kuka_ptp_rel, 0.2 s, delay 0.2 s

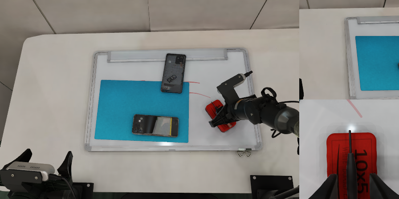R joints 22 92 -36 1 18 -11, 279 -184 65, 29 18 -94, 53 -85 0, 29. L joints -2 -1 -29 -3 65 1, 97 291 260, 86 -5 -50, -4 -100 4, 100. Camera 2 12 874, 37 5 -93, 2 -100 -5

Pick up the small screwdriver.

R: PTP_REL {A1 0.10, A2 0.73, A3 0.28, A4 0.10, A5 -1.11, A6 -0.16}
R: GRIP(28.1)
